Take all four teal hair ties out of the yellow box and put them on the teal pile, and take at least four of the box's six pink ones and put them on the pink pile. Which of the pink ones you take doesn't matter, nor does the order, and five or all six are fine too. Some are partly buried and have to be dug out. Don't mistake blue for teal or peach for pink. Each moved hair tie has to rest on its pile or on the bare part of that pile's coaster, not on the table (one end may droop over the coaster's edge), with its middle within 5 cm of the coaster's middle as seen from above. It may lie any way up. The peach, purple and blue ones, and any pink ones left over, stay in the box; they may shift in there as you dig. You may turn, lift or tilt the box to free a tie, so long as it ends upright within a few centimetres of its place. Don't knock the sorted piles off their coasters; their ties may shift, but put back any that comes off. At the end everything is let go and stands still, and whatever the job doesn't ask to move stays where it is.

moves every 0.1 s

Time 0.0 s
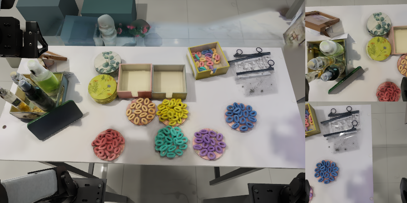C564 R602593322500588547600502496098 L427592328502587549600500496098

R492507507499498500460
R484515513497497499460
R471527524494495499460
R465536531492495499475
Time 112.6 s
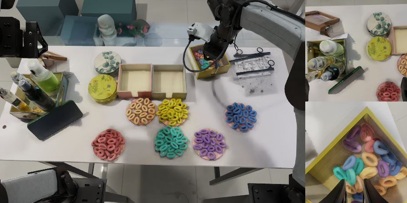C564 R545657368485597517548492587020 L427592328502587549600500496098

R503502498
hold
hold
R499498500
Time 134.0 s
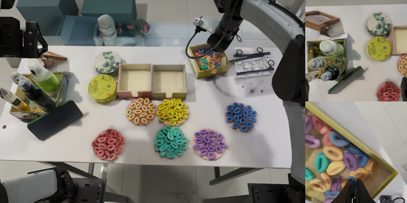C564 R553658376496599515559490580006 L427592328502587549600500496098

R501520495496499498500
R502519494495500498514
R502517495496500498509
R502517495496500498500
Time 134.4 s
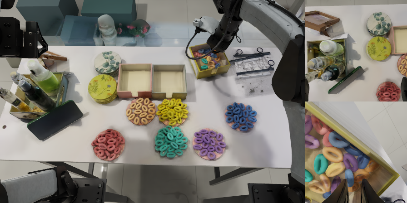C564 R553659376496599515559490580016 L427592328502587549600500496098

R502517495496500498500
R501516496496500499500
R501513496497500499500
R501507498
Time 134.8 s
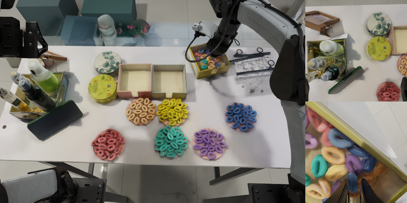C564 R553663375497599512559492581015 L427592328502587549600500496098

hold
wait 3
R500488500
R500476500
R496468500501494499500
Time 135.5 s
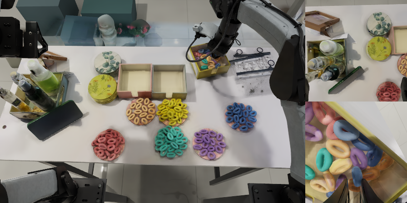C564 R554661373498600509558494581015 L427592328502587549600500496098

R492463503504489499500
R487474497505477498510
R483484491504468496510
R480486484503461494506
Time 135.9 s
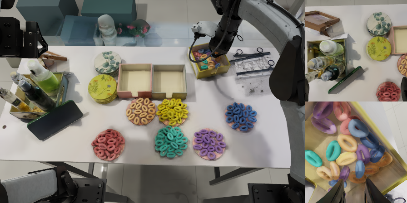C564 R553659372498600508546494589024 L427592328502587549600500496098

R477480483505458494500
R480476487506463496500
R484477490506469497500
R486485490506480498500
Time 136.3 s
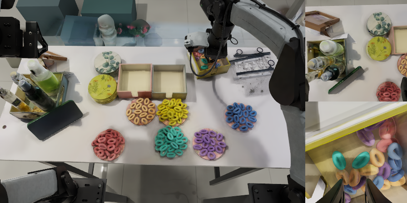C564 R547660367499600508508492599024 L427592328502587549600500496098

R485492488505488499500
R488490490504494499500
R491484494504497500500
R494479500505498501500
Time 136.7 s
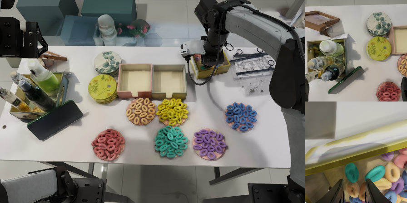C564 R545663364500600508501492600024 L427592328502587549600500496098

R496477501505499501500
R495477501505499501500
R495477501505499501500
R495481501504499501500
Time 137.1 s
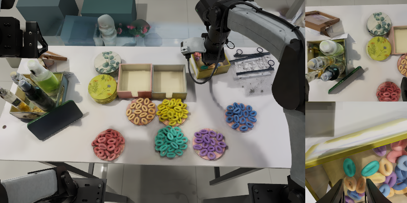C564 R544659364500599511500489599024 L427592328502587549600500496098

R497489500
R499498499
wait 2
R499508498498499500500
R497514496496499501500
R497514495496499501500
R498519495494499500500
R498524494493499500500
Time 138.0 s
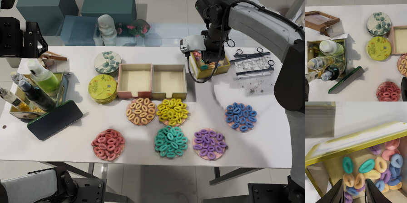C564 R544657364499599513500487599024 L427592328502587549600500496098

R498525495494499500500
R497526496494499500500
R498526495493499500500
R498528496493499500500
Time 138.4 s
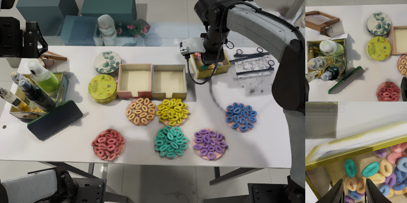C564 R544660364500599510499490599024 L427592328502587549600500496098

R497527497494499500500
R497525498495499500500
R496520498495499501500
R497518498496499501500
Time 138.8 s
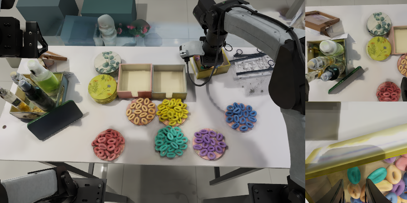C564 R544663363501600508499492600025 L427592328502587549600500496098

R496516499496499501500
R496515499496499501495
R496514500497500501495
R496513501497500502494
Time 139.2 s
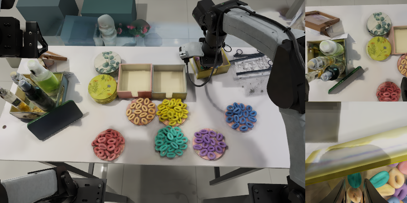C564 R544665363502600506498494600020 L427592328502587549600500496098

R496510500498500502494
R497505500499500502494
R498502500499500501494
R499502500500500500495
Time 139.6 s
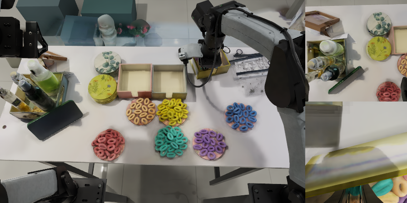C564 R543667363500600505498495600014 L427592328502587549600500496098

R499502500500500500495
R500502499499500500495
R500502499499500500507
hold
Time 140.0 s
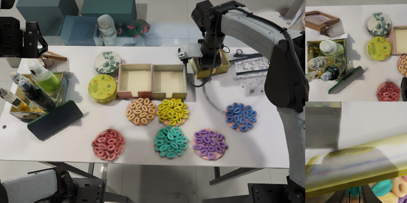C564 R543667363500600505498495600013 L427592328502587549600500496098

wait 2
R500493501502500501500
R499485502503500501500
R499473502505500502500
R499461503508500503500
R499449503510502505500
R500439501512504506500
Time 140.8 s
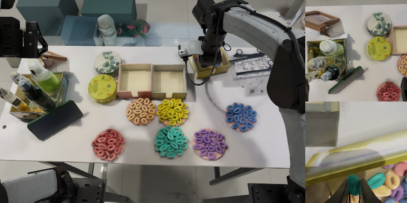C564 R542661364498600509499491600013 L427592328502587549600500496098

R503446495507514506500
R506459488501525506500
R508472484496533507500
R508474485495538508500
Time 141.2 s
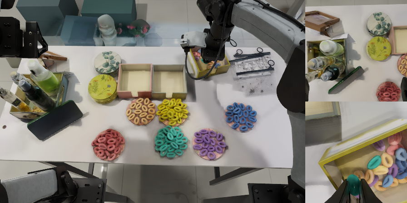C564 R542653361495600508518493598013 L427592328502587549600500496098

R507471487497535507500
R508470490499532507500
R508474494501523505500
R509478496501515503500
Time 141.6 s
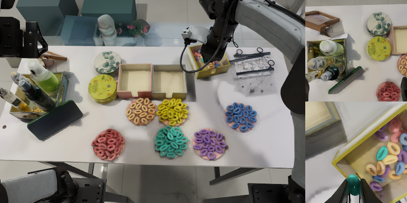C564 R542650358491599506541498591013 L427592328502587549600500496098

R510483496501510501500
R509484497502507501500
R509484499503505501500
R509484498502505501500
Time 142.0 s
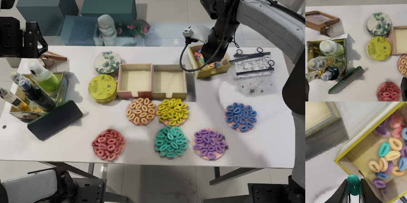C564 R542649357491599505545499589013 L427592328502587549600500496098

R508486499502504500500
R505490500502502500500
R503496499
R502501499
